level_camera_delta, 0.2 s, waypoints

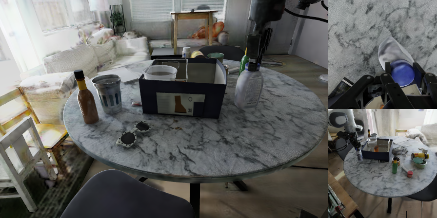R 249 162 512, 0 100 0, -63 0 -78, 38. Camera 340, -2 50 87, 100 4 0

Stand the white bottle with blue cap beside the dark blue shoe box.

R516502517500500501462
